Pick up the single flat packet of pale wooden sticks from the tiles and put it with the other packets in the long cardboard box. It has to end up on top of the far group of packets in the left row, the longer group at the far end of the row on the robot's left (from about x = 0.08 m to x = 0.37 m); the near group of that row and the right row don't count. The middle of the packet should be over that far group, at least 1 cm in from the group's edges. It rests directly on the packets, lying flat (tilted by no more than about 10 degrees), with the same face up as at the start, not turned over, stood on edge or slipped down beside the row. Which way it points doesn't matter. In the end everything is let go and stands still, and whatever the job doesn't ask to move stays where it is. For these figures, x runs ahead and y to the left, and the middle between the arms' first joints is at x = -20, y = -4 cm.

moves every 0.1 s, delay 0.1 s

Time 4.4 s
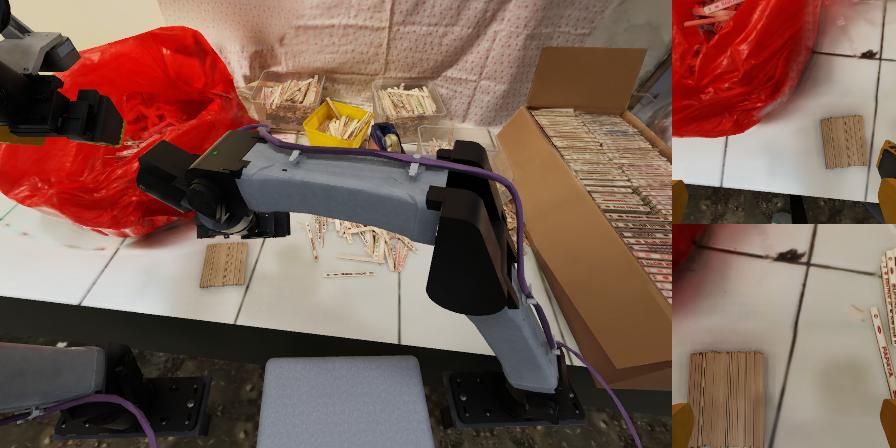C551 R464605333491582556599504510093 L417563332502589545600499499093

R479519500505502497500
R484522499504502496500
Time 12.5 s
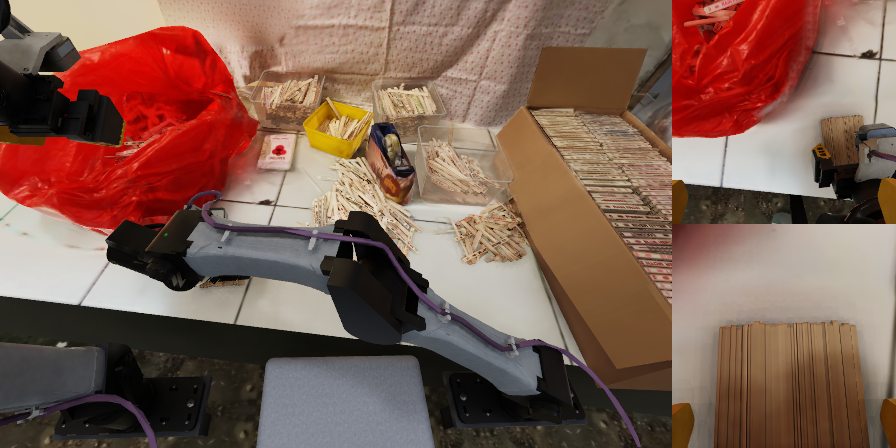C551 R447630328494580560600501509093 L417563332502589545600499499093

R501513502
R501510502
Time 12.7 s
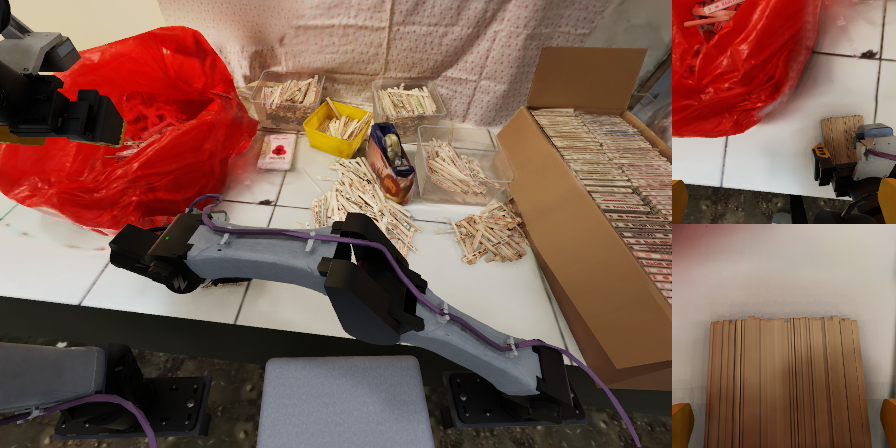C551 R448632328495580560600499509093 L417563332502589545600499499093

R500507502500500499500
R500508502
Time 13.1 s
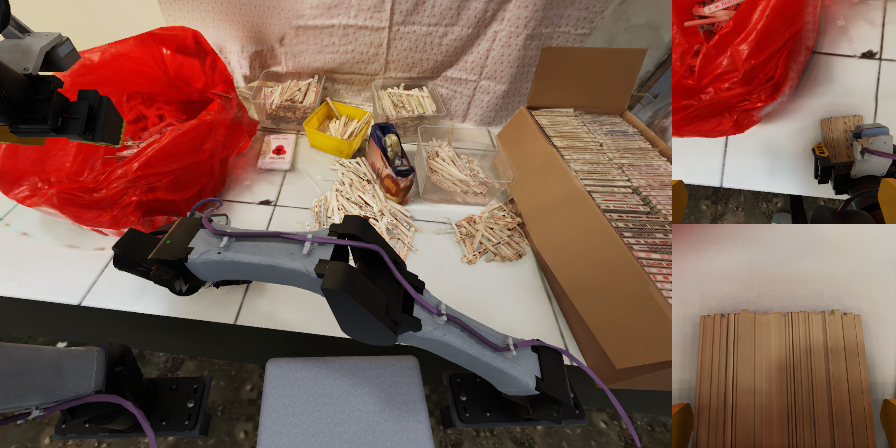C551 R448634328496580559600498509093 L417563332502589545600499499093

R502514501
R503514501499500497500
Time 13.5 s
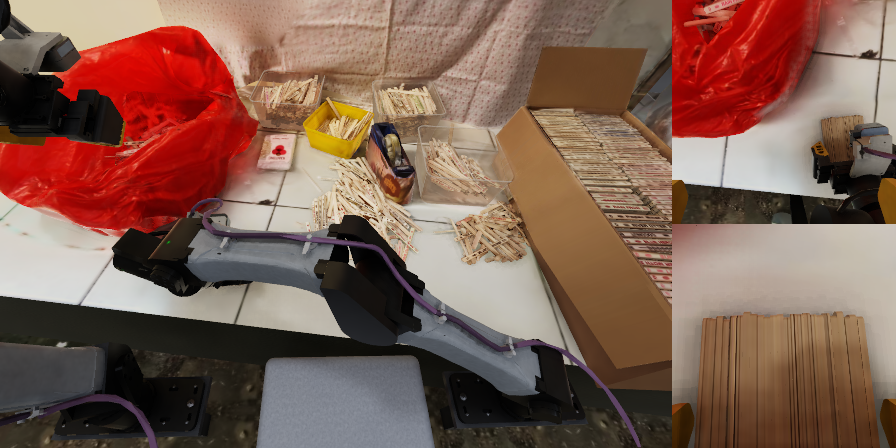C551 R448634328496580560600499509093 L417563332502589545600499499093

R503514500498500497500
R500500500500500500500
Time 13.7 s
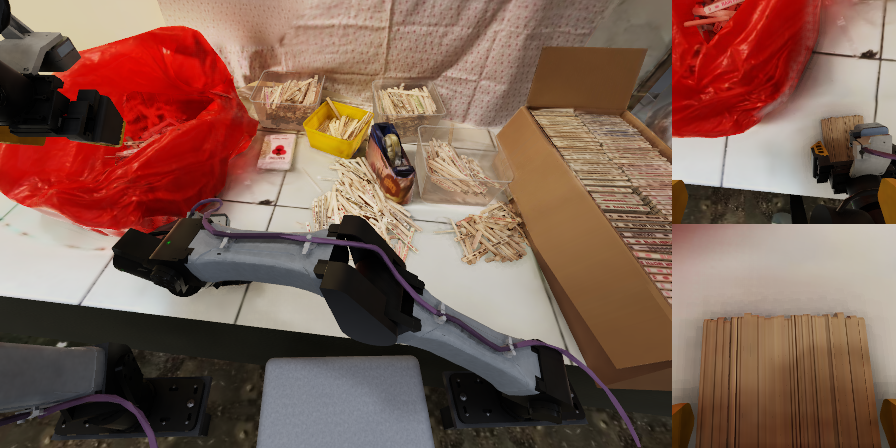C551 R448634328496580560600499509093 L417563332502589545600499499093

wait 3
R500501500500500500460
R500501500500500500460
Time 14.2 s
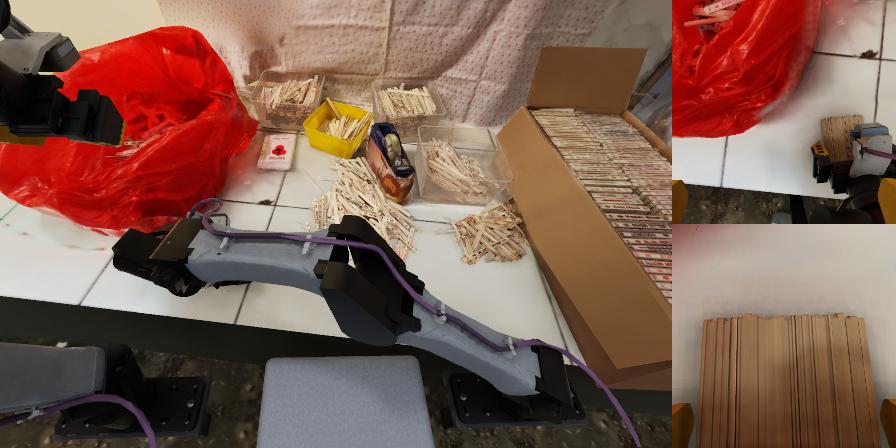C551 R448634328496580560600499509093 L417563332502589545600499499093

R500501500500500500460
R501501500500500499460
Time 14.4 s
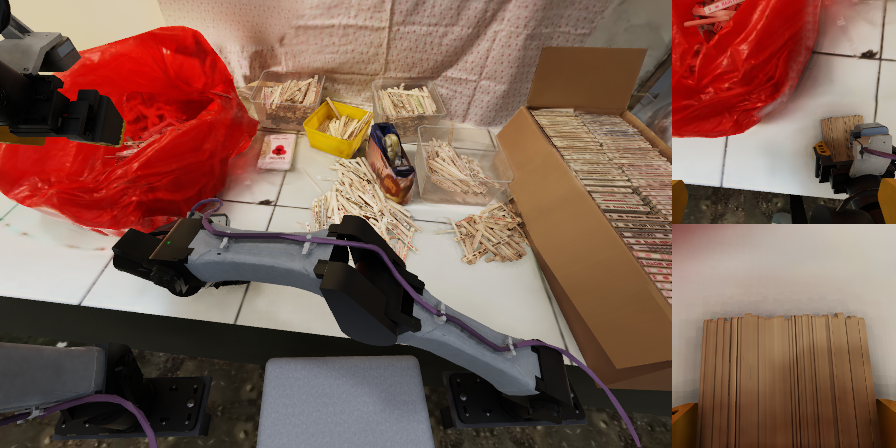C551 R448634328496580560600499509085 L417563332502589545600499499093

R501501500500500499460
R501499500
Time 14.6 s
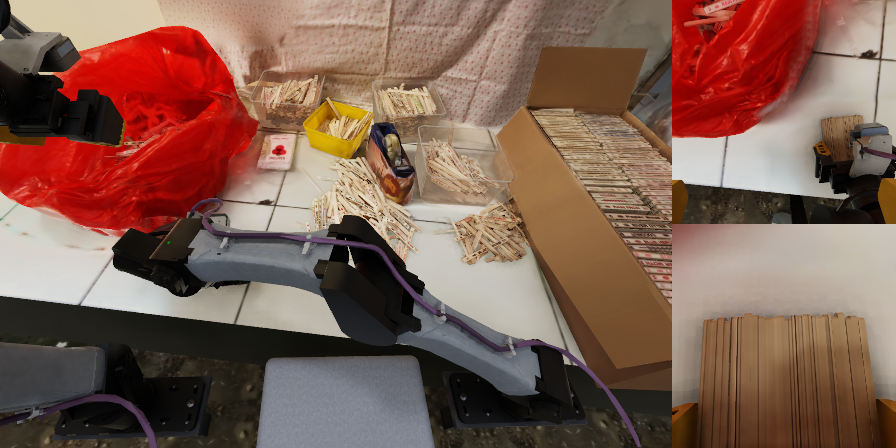C551 R448634328496580560600499509085 L417563332502589545600499499093

R500498500
R501491500
R501485500
R506471501
R509457502
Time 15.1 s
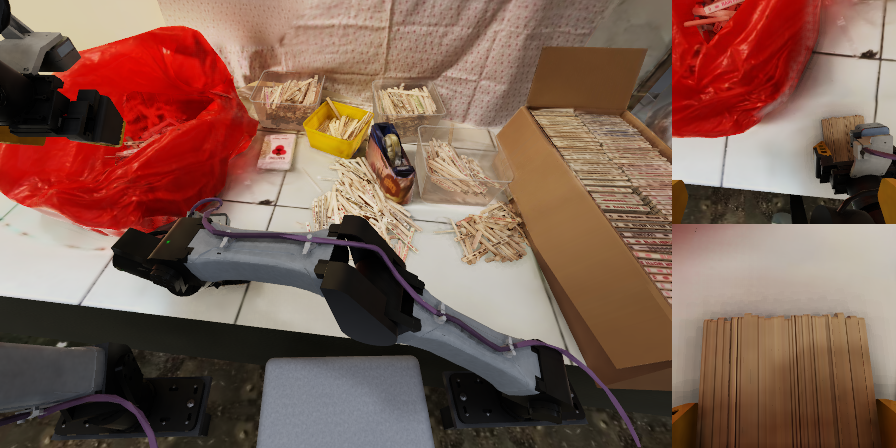C551 R448633328496580560600498509085 L417563332502589545600499499093

R522443505
R532424508500501502490
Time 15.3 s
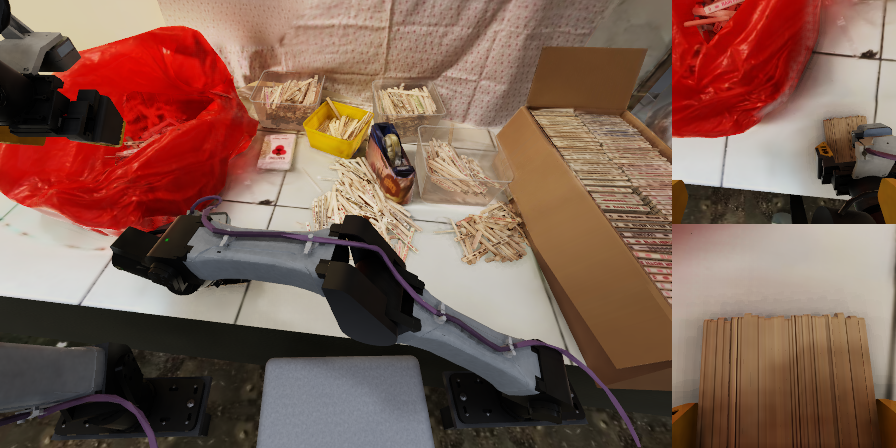C551 R449633328498580560600496509085 L417563332502589545600499499093

R526426507501501504490
R534423512501501506490
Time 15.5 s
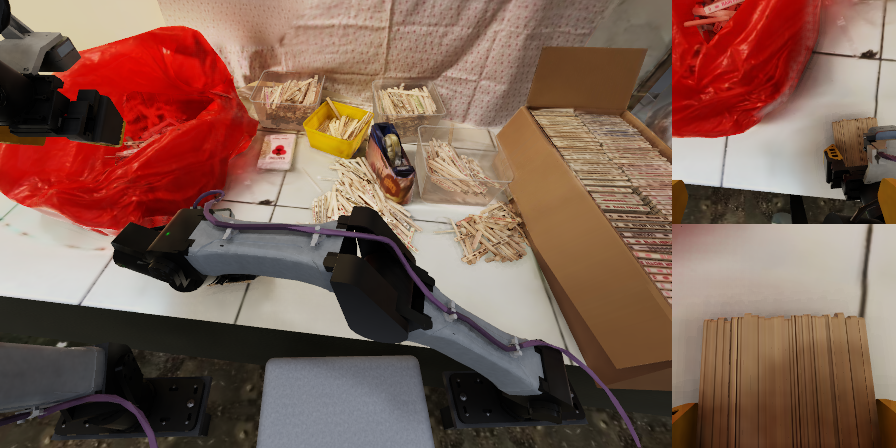C551 R453626327499580559599495509085 L417563332502589545600499499093

R544433515501501504490
R552446515
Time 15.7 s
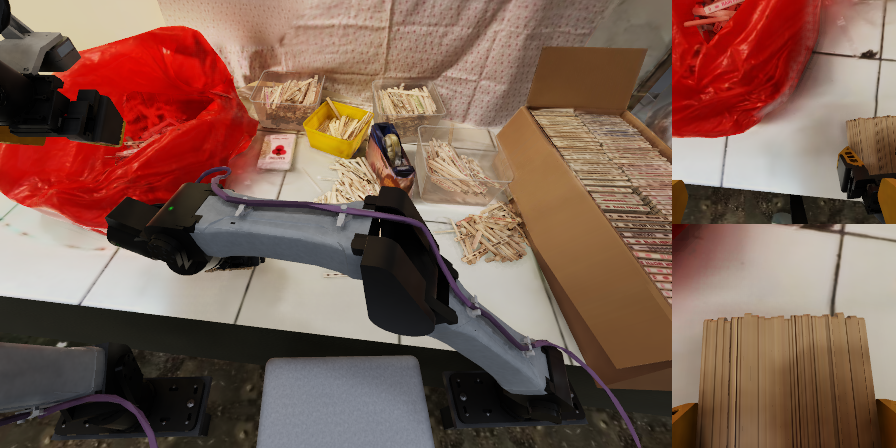C551 R458617328498580560600496508085 L417563332502589545600499499093

R544448516501500504490
R538451514501499506490
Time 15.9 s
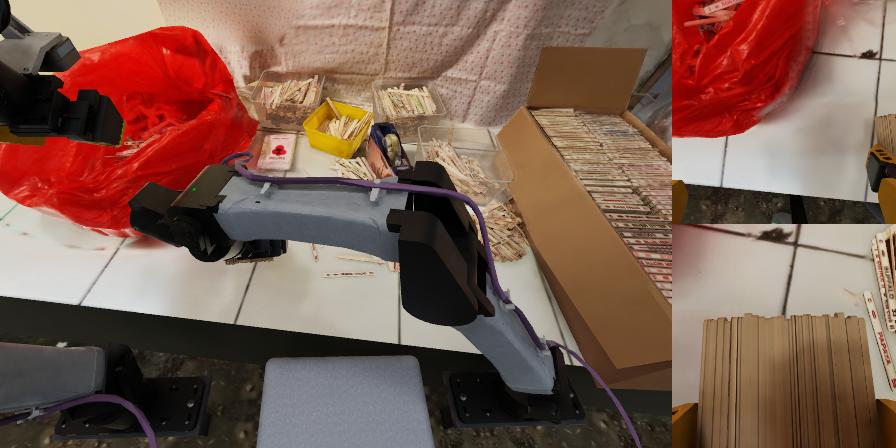C551 R468612330502580559600493506085 L417563332502589545600499499093

R524460510501499507490
R524464509501499507490
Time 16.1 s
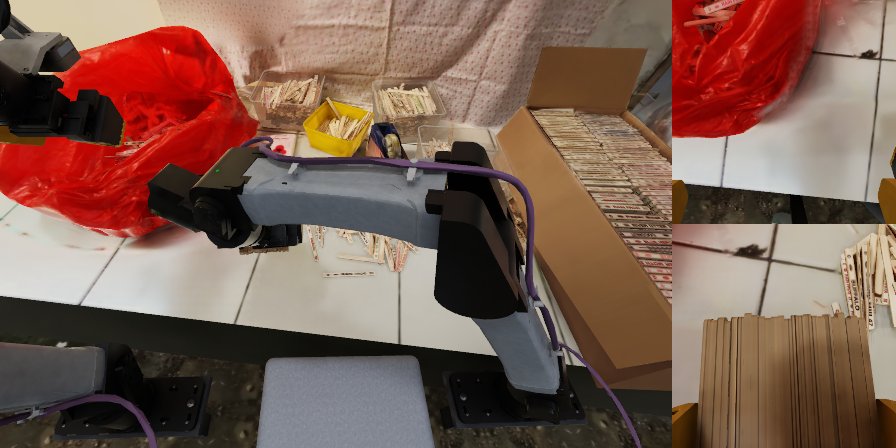C551 R474607332503580560600492506085 L417563332502589545600499499093

R527465510500499507490
R537464510500499506490
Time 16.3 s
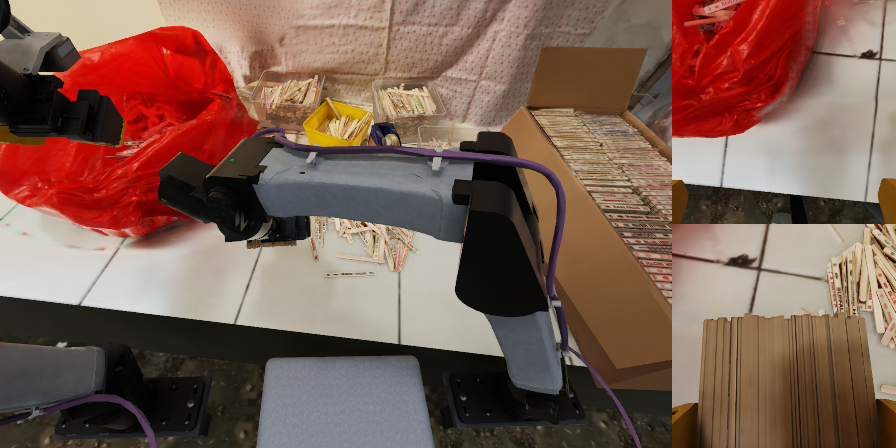C551 R476605333502580560600493505085 L417563332502589545600499499093

R528464510500499507490
R528463510501498508490
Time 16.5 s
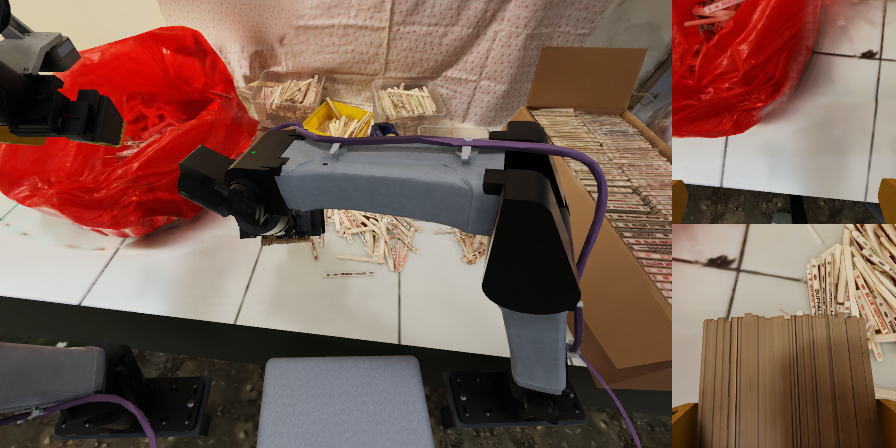C551 R484603334504580560600492505085 L417563332502589545600499499093

R529467509501498507490
R537470508500498506490
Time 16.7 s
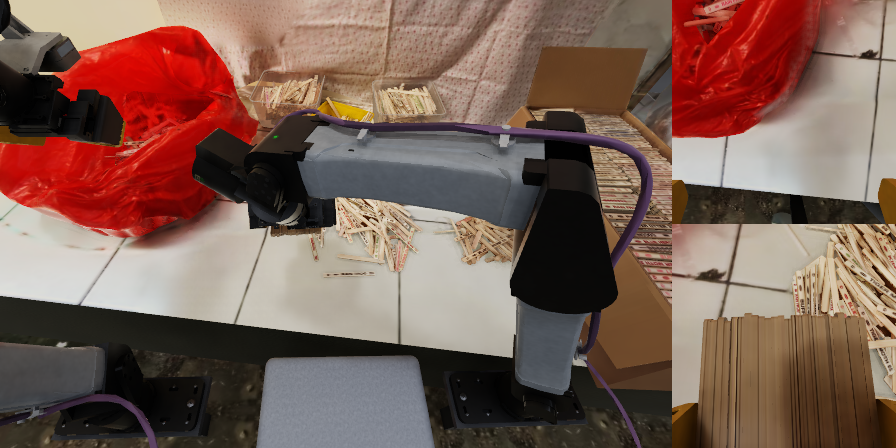C551 R487599335503580560600493504085 L417563332502589545600499499093

R528471508500498506490
R528470508501498507490
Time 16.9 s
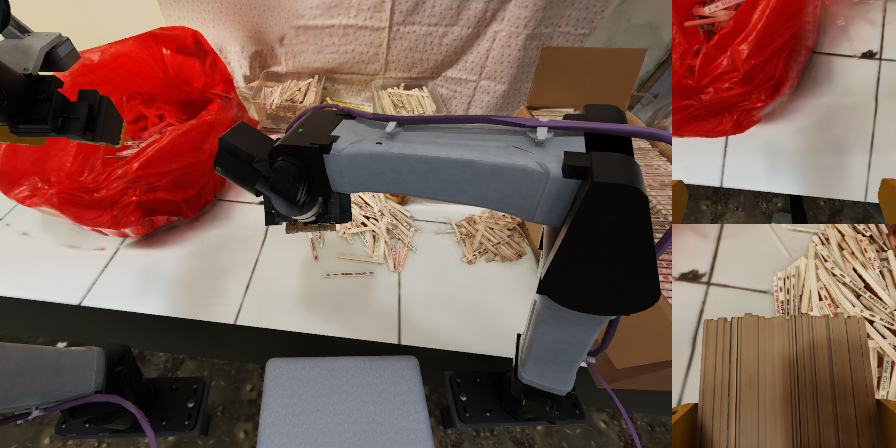C551 R495598336504580559600492504085 L417563332502589545600499499093

R530471508501497507490
R538473508500498506490
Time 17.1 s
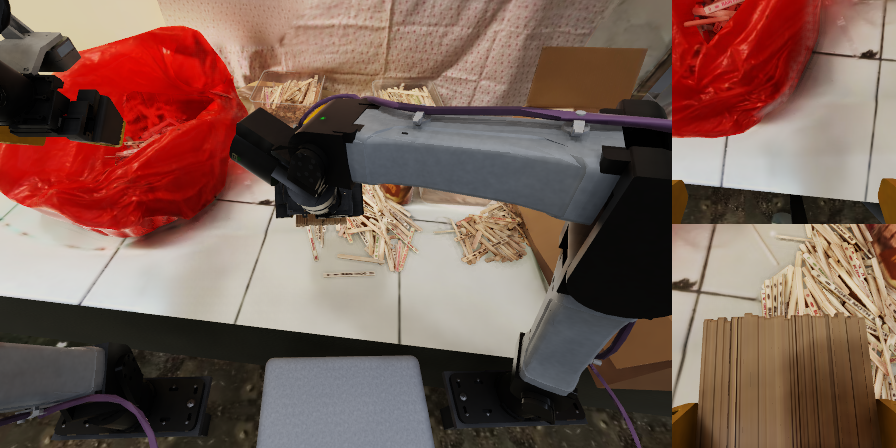C551 R499595337504580560600493504085 L417563332502589545600499499093

R529473508501498507490
R528473507502497507490
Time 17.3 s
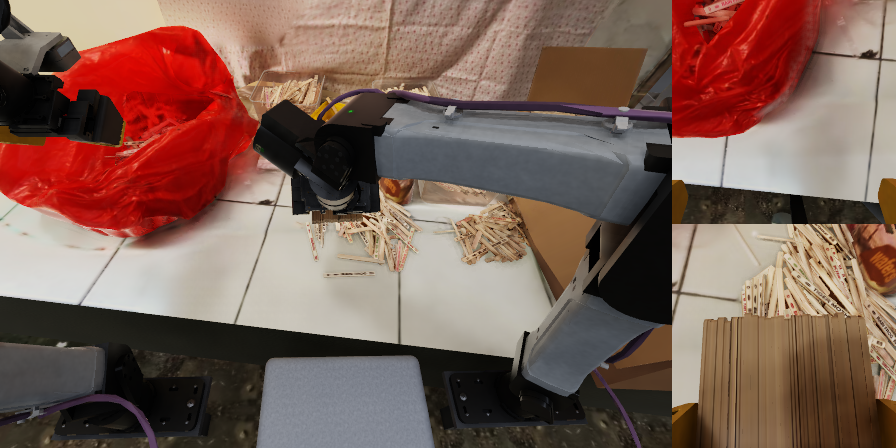C551 R506594339504581559600493502085 L417563332502589545600499499093

R529476506502496507490
R537476508501497506490
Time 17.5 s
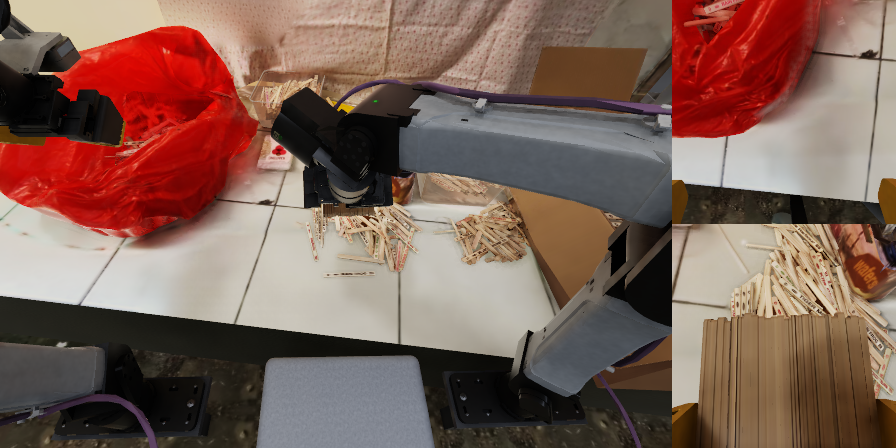C551 R509592339504580559600494502085 L417563332502589545600499499093

R527476507502498507490
R526475507502497507490
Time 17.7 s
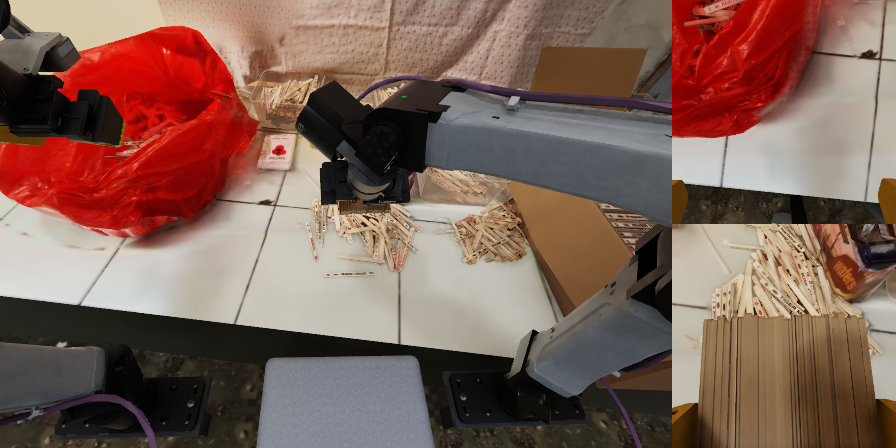C551 R517590341505581559600493501085 L417563332502589545600499499093

R529478506502496506490
R537478508501496506490
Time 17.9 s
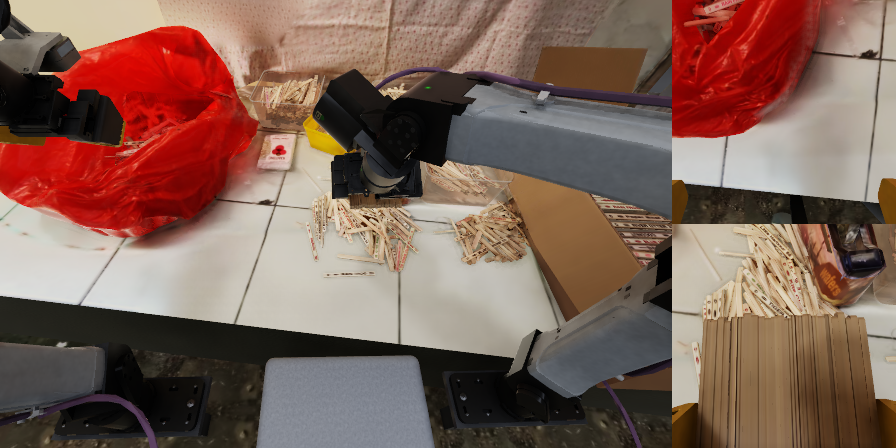C551 R520589342504581559600494501085 L417563332502589545600499499093

R528478507502497506490
R526477506503496507490
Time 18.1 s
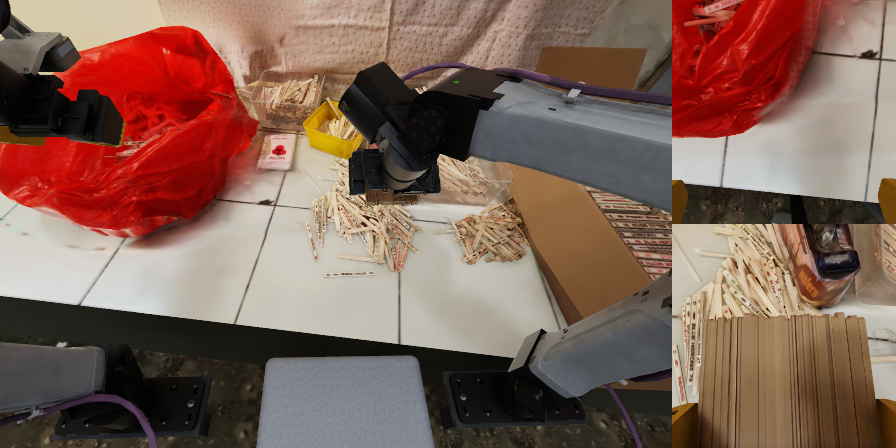C551 R529588343505581558600494500085 L417563332502589545600499499093

R527479505503495506490
R536480506503496506490
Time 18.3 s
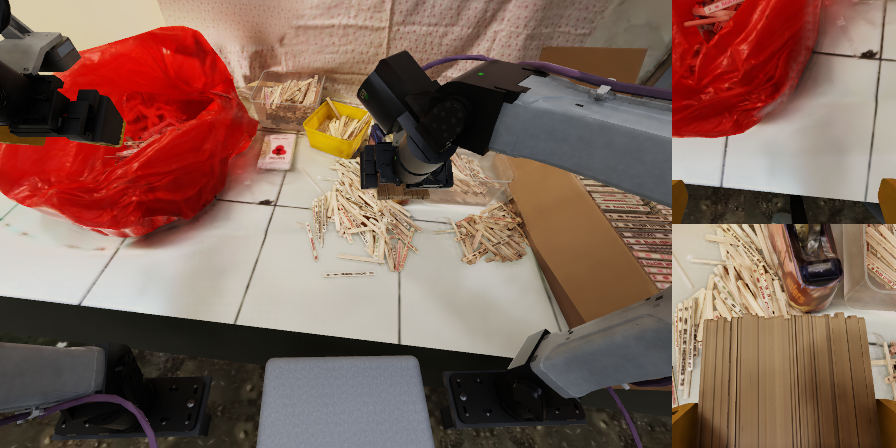C551 R532586344505581558600494500085 L417563332502589545600499499093

R526478506504496506490
R524478505504494506490
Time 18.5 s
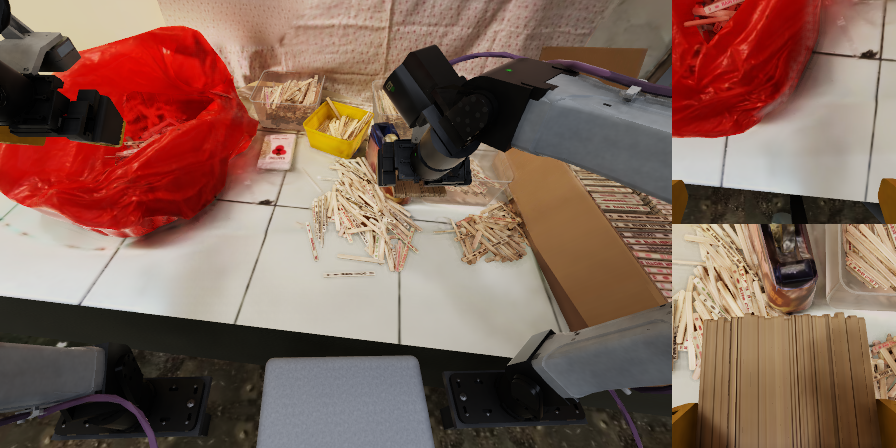C551 R541585345506582557600494498085 L417563332502589545600499499093

R526479506504494506490
R535478508504495506490
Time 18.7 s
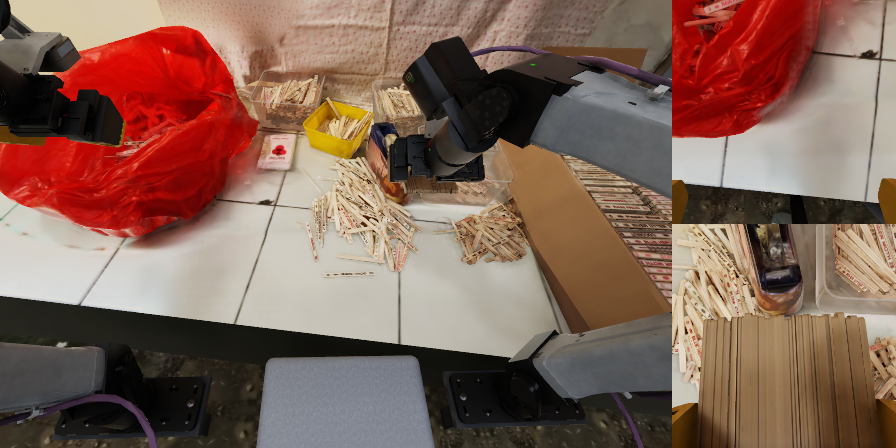C551 R543584346505582557600494499085 L417563332502589545600499499093

R524479506505495506490
R522478505505493506490
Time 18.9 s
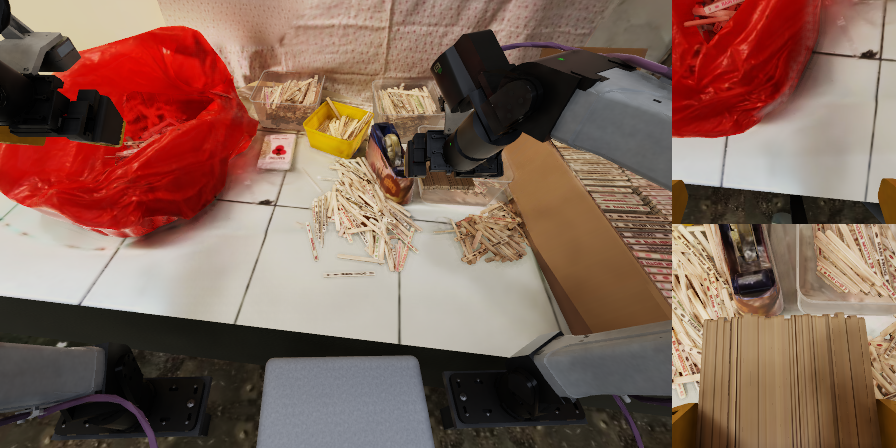C551 R552583348506583556600495496085 L417563332502589545600499499093

R524479506505493506490
R533478508505494506490
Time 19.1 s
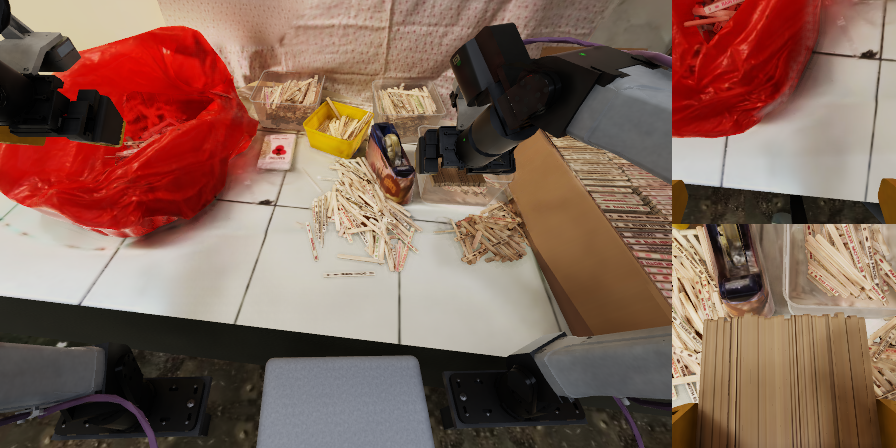C551 R555582348506583556600495497085 L417563332502589545600499499093

R523478506506494505490
R520476505507492505490
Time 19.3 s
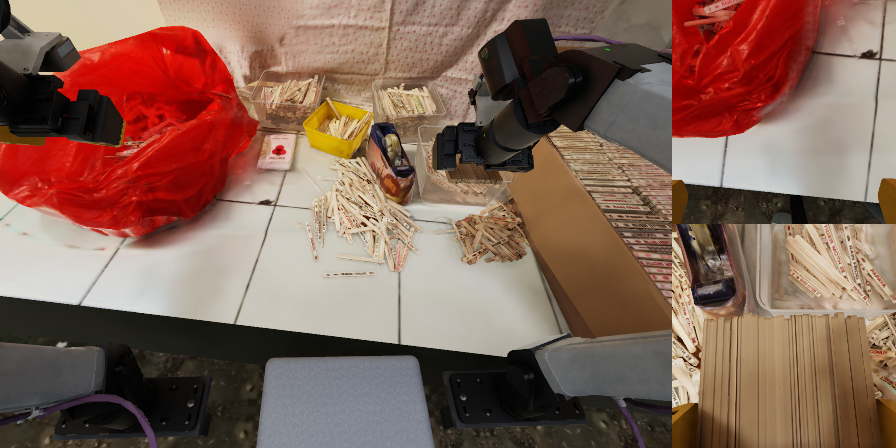C551 R564582350506584554600496495085 L417563332502589545600499499093

R522474506507492505490
R532471508508493505490
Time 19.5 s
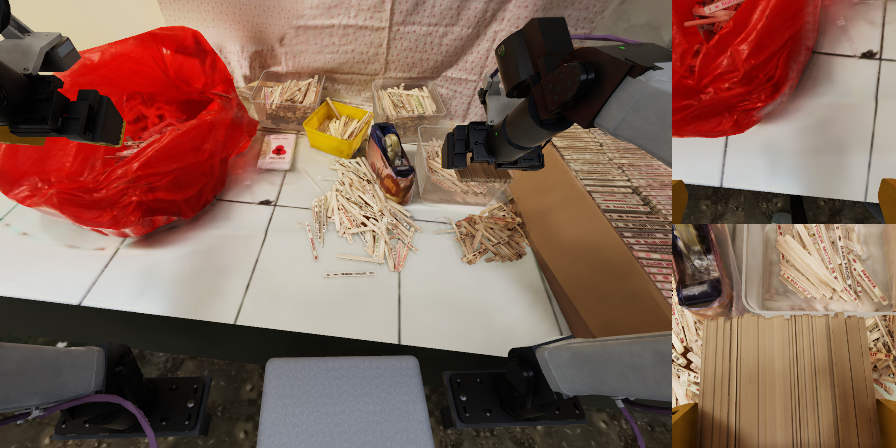C551 R568582350506584553600496496085 L417563332502589545600499499093

R523470507509493505490
R520468508509492504490
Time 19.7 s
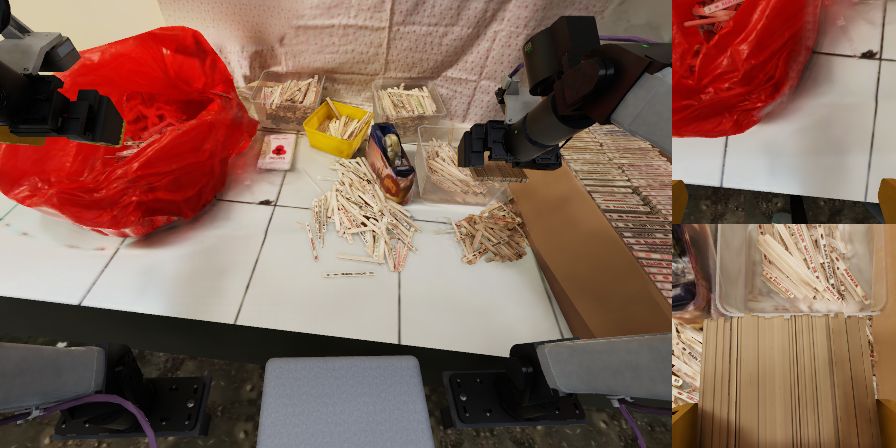C551 R574582351506585553600496495085 L417563332502589545600499499093

R521468510509491504490
R531468511509493504490
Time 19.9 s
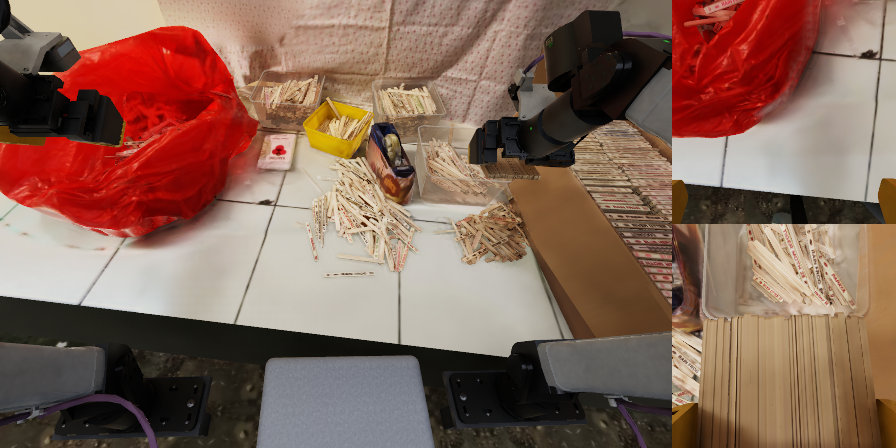C551 R580580352505584554600497495085 L417563332502589545600499499093

R522474510507493503490
R520478510506492503490
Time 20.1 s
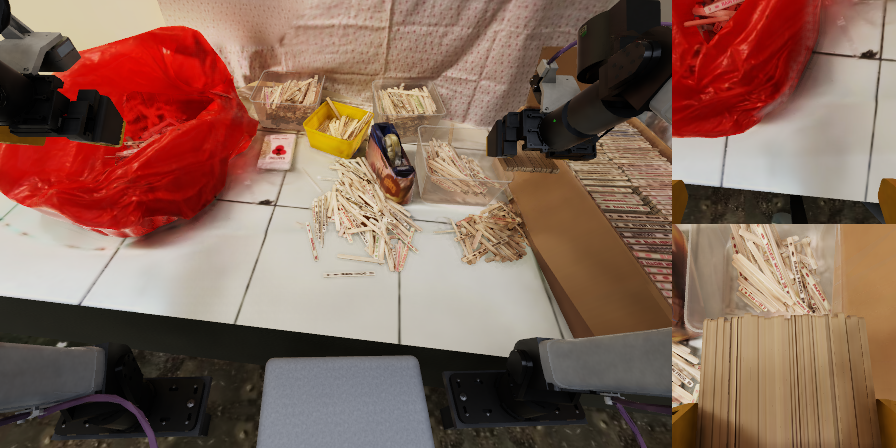C551 R587578353506583555600497493085 L417563332502589545600499499093

R522479510506491503490
R531477512507493503490
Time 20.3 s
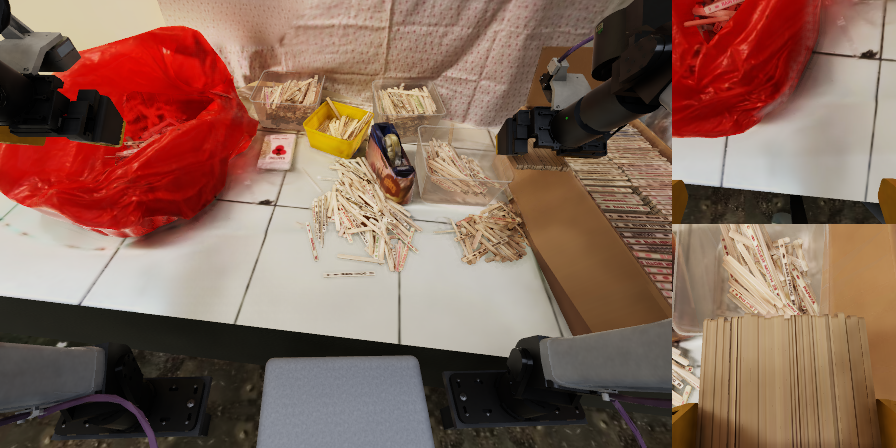C551 R590578354505584555600497494085 L417563332502589545600499499093

R523477510507493503490
R520477511507492503490
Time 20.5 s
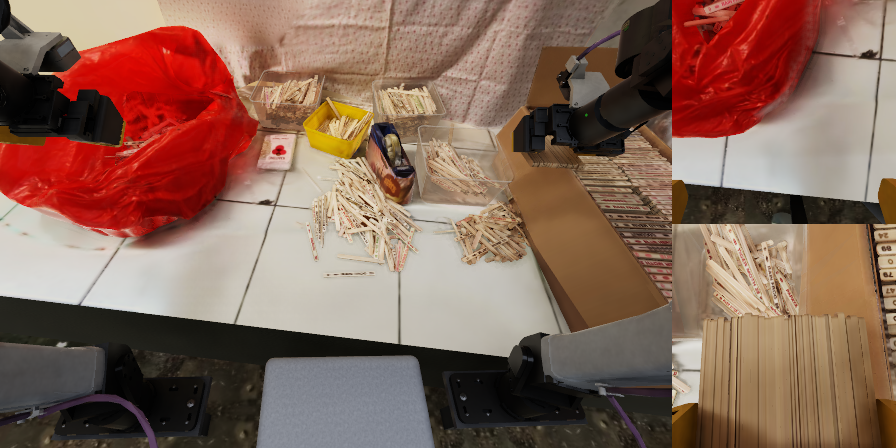C551 R597577355505584554600498493085 L417563332502589545600499499093

R523477511508492503490
R532477512508493502490
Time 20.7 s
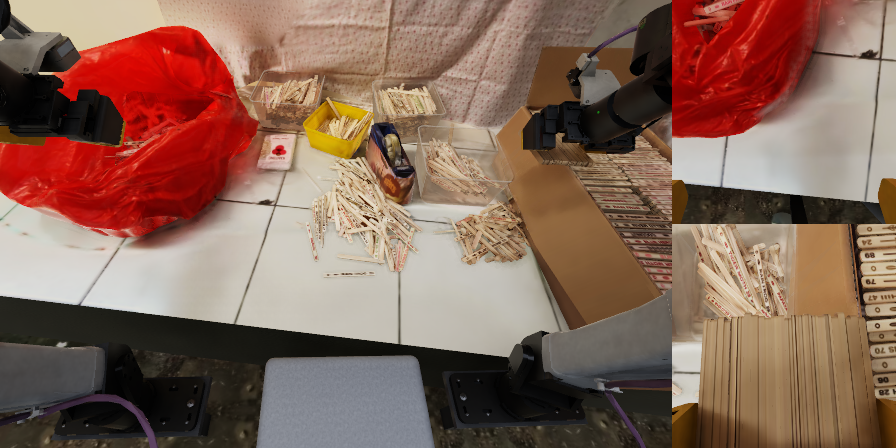C551 R602576356504584554600499494085 L417563332502589545600499499093

R523479510508493502490
R521481511508492502490
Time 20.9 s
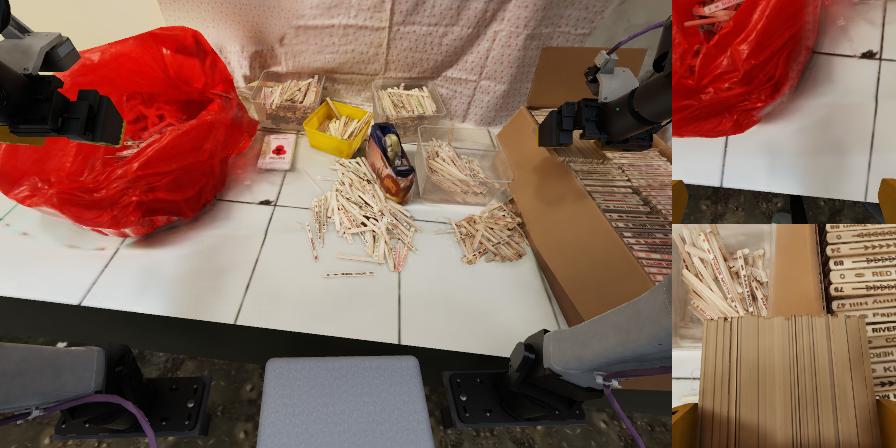C551 R609576357505584554600499492085 L417563332502589545600499499093

R523483511508492502490
R533483513508493502490
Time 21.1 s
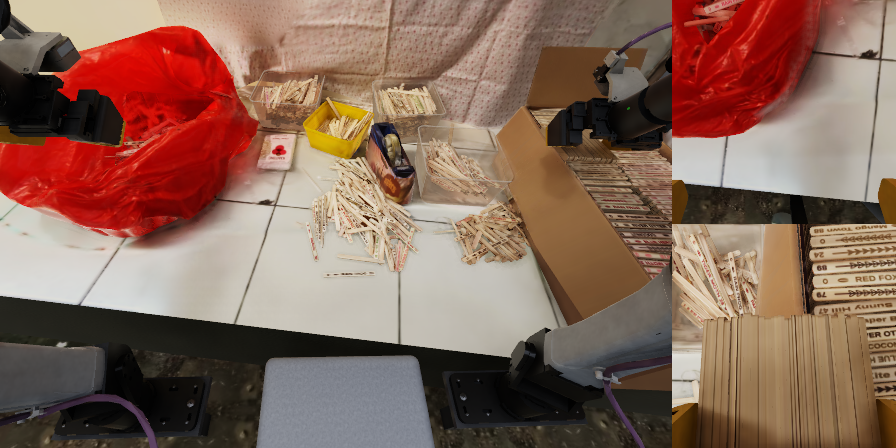C551 R613576358504584554600500493085 L417563332502589545600499499093

R524483511508494501490
R522489511508493501490
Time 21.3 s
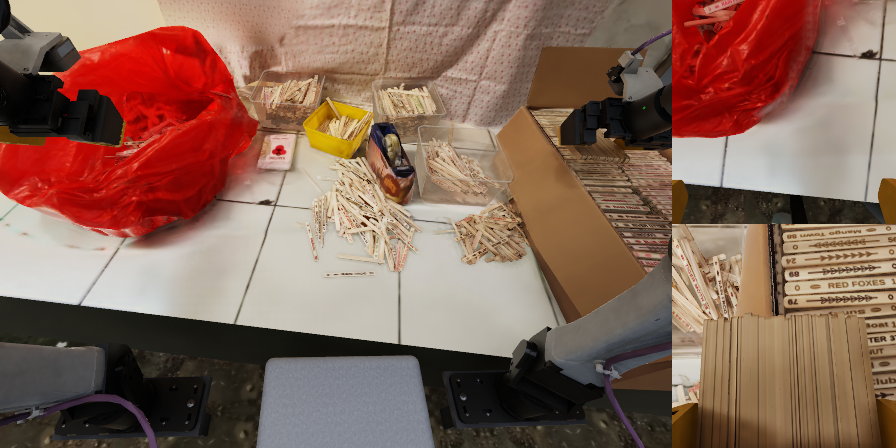C551 R620577359504584554600500492085 L417563332502589545600499499093

R521493511508492501490
R530497513509493501490
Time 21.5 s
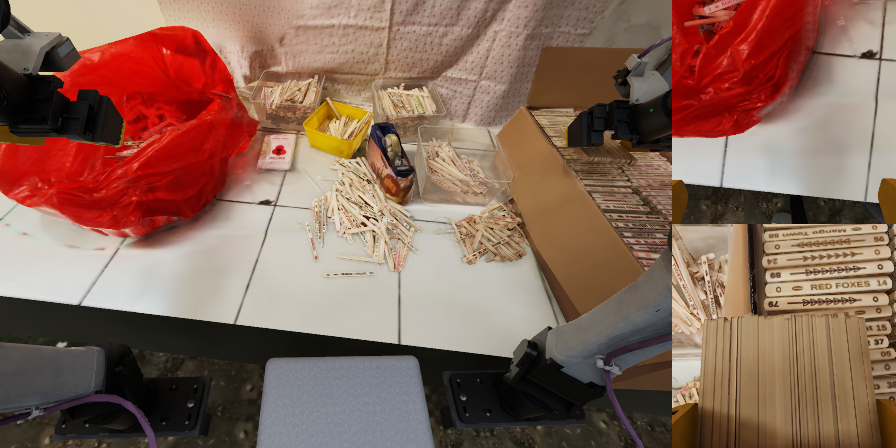C551 R623578360504584553600500493085 L417563332502589545600499499093

R524493512509494501490
R517496513510494500490
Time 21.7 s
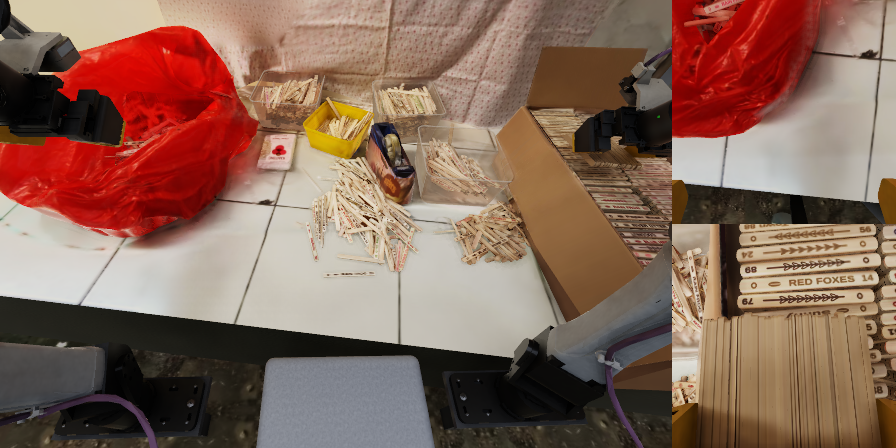C551 R629582360502586552600502493085 L417563332502589545600499499093

R512494515512493499490
R512496516513494498490
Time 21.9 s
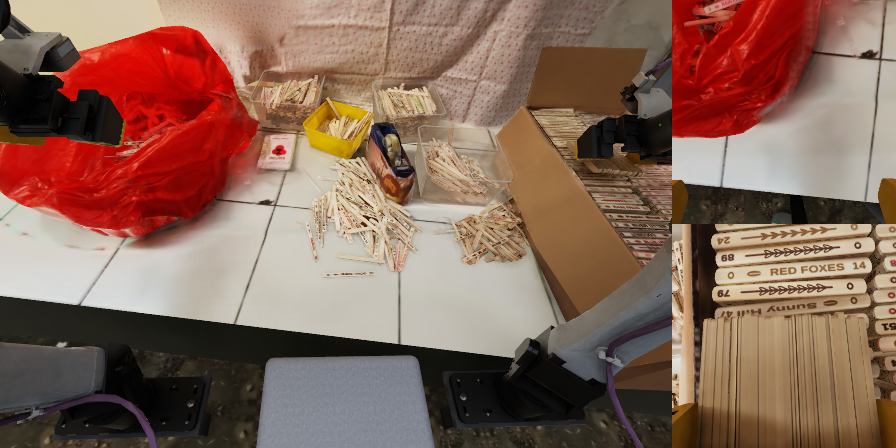C551 R632585360501586551600502493085 L417563332502589545600499499093

R511500513511494499490
R507504512509495500490
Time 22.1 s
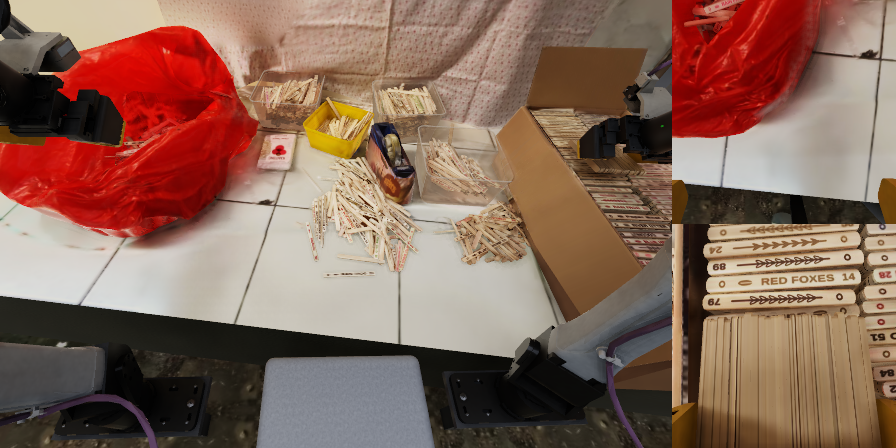C551 R634586361502585553600501494085 L417563332502589545600499499093

R505502511510495500490
R503499511510495500490
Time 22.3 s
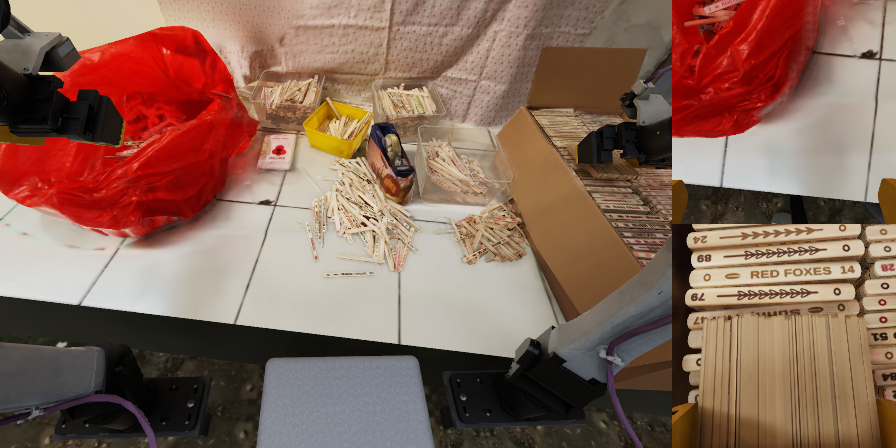C551 R635588361502585553600501494085 L417563332502589545600499499093

R502497510510495500490
R501499507508496501490
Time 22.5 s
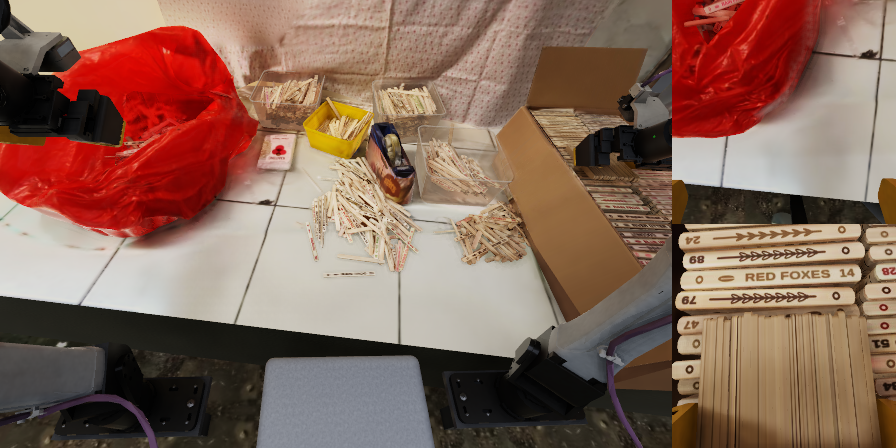C551 R635590362502584554600500495085 L417563332502589545600499499093

R500499505507496502490
R498501503506496502490
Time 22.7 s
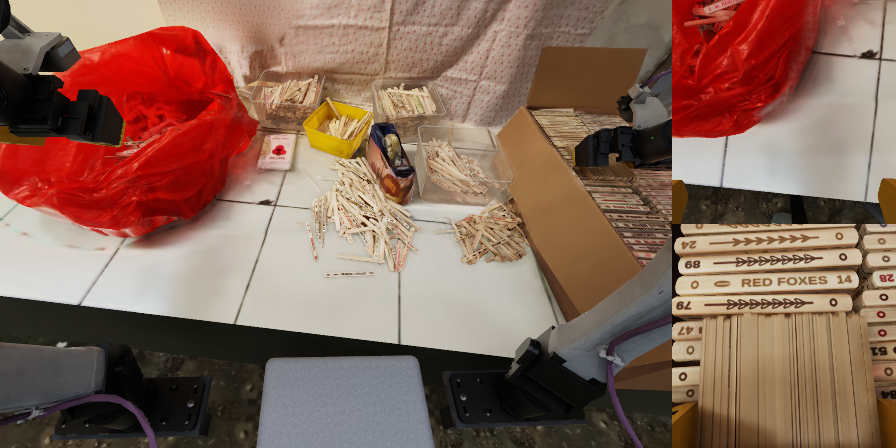C551 R636590363503583556600499496085 L417563332502589545600499499093

R498503502505497502490
R497503501504497502490
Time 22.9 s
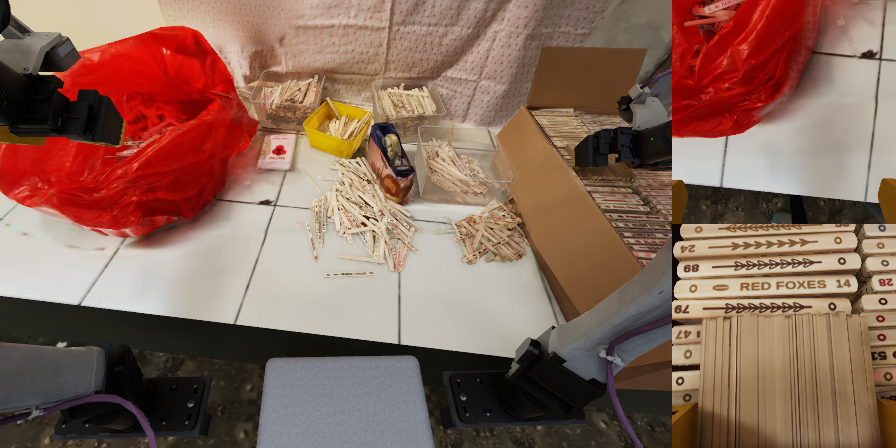C551 R636590364503582557600500496085 L417563332502589545600499499093

R497503499503497502490
R497503499503497503490
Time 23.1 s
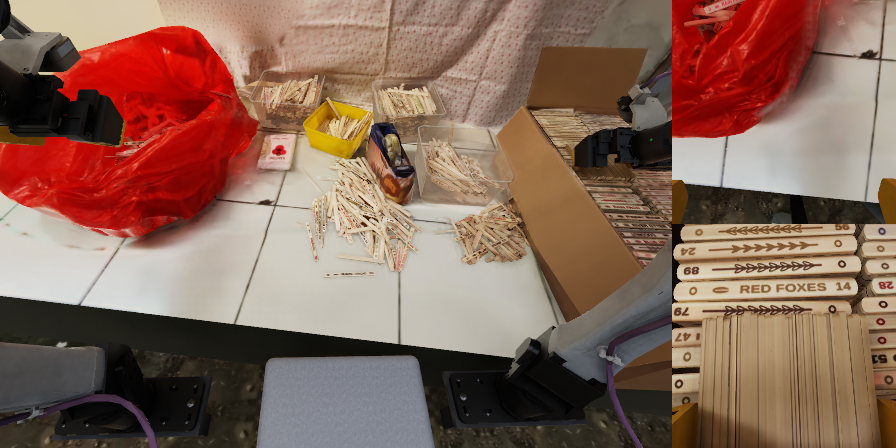C551 R636590364503581558600499496085 L417563332502589545600499499093

R497503499503497503490
R497503499502497503490
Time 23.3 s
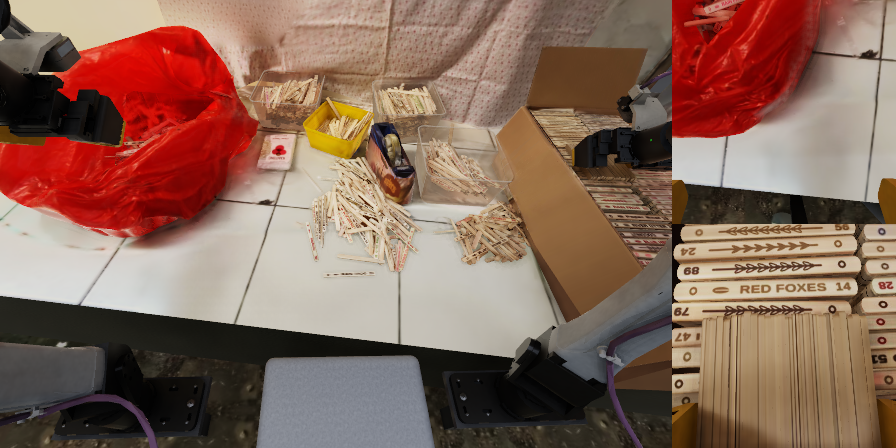C551 R636590364503581558600499496085 L417563332502589545600499499093

R497503499502497503490
R497503499502497503490
R497503499502497503490
R497502499503497503490
R497501499503497503514
R497500499502497503510
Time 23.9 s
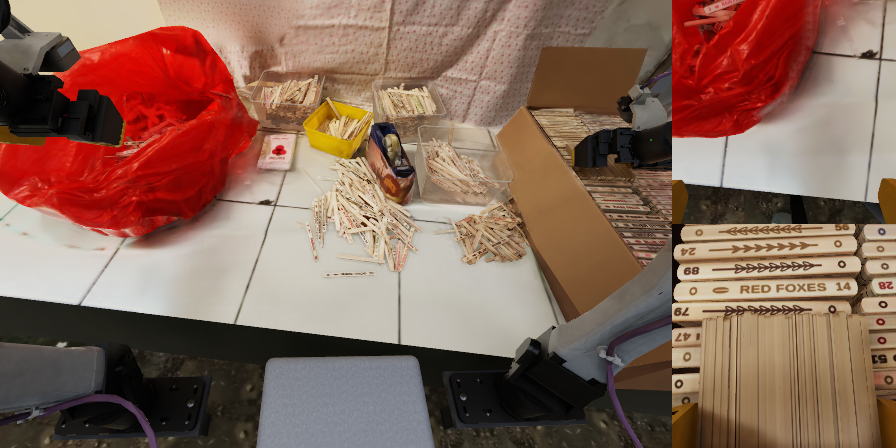C551 R636590364503581558600499496085 L417563332502589545600499499093

R497496499502497503509
R496492500502497503500
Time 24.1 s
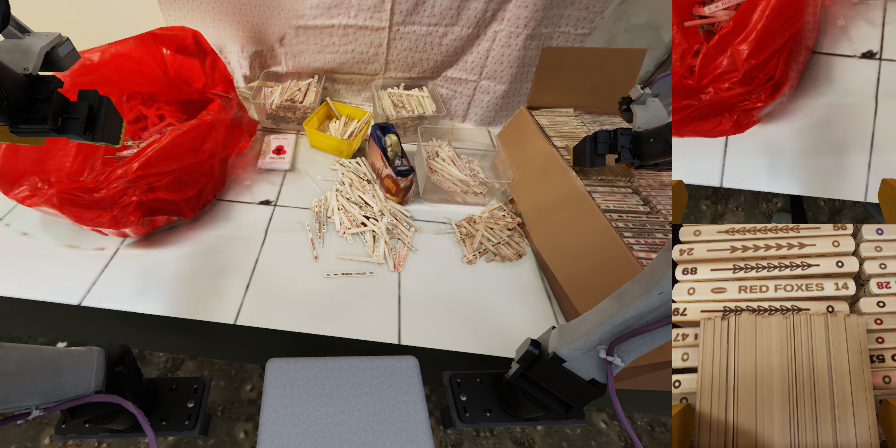C551 R637590364503581558600499496092 L417563332502589545600499499093

R496476500502497503500
R496460500502497503500
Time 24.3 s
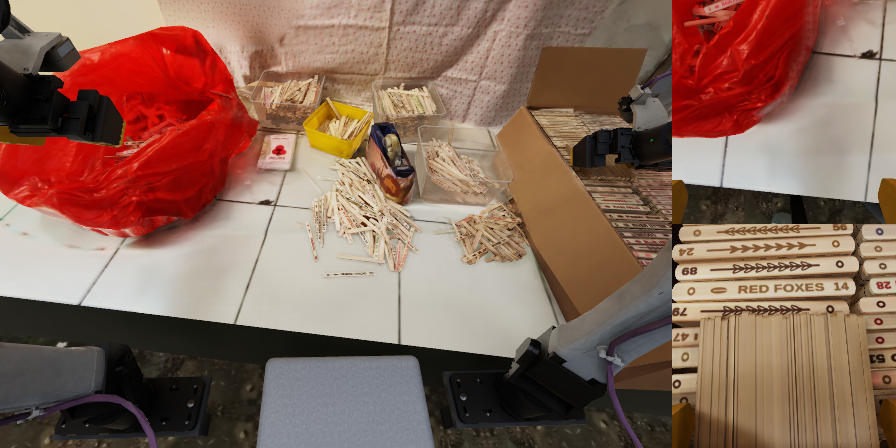C551 R636590364502582558600500496092 L417563332502589545600499499093

R497445492504497502500
R496439482504497501500
